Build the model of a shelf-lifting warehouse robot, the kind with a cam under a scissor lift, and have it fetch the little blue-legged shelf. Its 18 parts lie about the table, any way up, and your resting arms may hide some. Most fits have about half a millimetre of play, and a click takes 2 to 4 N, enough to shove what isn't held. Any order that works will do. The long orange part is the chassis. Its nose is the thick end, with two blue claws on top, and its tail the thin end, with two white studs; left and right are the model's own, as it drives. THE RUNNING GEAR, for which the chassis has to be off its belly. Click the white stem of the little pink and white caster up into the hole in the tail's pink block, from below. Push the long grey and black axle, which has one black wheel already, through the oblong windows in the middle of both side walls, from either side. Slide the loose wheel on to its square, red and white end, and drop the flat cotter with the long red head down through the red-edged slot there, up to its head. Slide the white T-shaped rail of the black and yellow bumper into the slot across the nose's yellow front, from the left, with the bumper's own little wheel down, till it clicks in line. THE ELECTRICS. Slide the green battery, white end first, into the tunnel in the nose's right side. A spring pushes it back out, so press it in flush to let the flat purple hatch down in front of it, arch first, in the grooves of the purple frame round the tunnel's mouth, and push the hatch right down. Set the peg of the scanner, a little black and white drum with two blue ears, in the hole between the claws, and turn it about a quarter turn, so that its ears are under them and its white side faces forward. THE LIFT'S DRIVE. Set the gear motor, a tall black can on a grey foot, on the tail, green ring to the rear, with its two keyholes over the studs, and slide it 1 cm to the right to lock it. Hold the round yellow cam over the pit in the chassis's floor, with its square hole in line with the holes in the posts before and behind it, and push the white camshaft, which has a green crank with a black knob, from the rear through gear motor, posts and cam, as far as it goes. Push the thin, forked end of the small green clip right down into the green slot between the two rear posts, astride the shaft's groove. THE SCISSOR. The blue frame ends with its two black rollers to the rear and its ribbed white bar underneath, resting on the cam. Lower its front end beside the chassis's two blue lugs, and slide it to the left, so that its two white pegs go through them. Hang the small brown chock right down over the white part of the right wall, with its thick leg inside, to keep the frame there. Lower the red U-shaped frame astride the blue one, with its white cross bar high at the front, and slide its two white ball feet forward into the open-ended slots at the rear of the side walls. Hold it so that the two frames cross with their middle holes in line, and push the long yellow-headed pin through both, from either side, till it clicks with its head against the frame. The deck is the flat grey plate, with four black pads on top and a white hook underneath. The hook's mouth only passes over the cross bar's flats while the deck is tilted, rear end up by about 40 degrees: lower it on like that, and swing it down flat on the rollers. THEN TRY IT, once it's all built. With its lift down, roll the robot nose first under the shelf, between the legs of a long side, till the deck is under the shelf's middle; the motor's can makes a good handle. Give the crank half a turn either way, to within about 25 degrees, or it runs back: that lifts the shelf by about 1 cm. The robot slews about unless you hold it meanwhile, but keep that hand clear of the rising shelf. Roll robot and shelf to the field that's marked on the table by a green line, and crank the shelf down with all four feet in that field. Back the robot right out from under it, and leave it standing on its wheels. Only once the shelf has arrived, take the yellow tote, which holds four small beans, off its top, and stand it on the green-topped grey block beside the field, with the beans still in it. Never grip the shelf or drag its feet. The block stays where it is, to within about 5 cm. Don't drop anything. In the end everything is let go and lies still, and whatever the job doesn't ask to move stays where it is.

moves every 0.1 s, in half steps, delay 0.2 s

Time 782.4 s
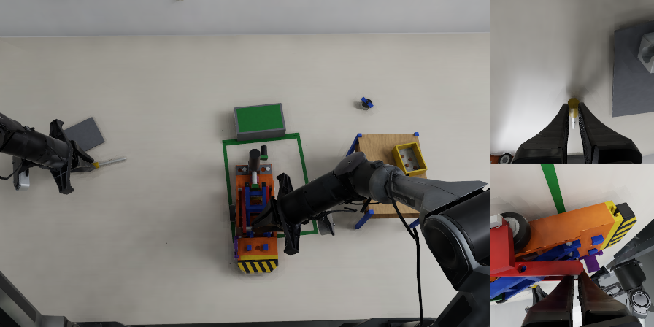C566 R504696305428566480502473404006 L415708343542590512472500596012

L576462495505504496490
L576464495507502497490
L581464494507504497490
L558468498507500497490
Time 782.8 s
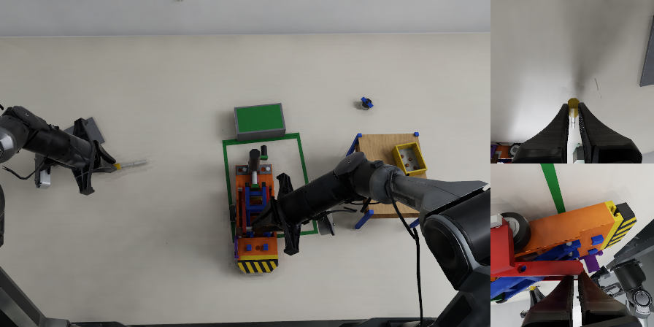C566 R504696305428566480502473404006 L428705341544590509478501598012

L555468494507500497490
L561468488507500497490
L576466484508504495490
L556470490508502495490
